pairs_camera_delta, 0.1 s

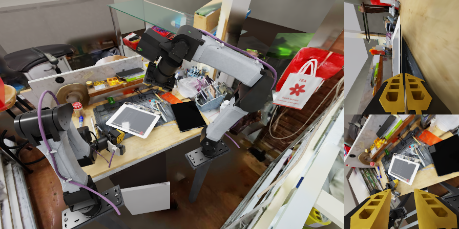R -67 -114 610, -38 22 90, 90 30 31, 40. L -247 99 789, 66 -32 68, -11 85 51, 0. Camera 682, 1 -69 -73

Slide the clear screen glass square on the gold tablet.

R: rotation rx=+0.1 ry=+0.0 rz=+0.1 grip=+1 | L: position x=+1 y=-16 z=+10 rotation rx=+0.5 ry=-1.4 rz=-0.8
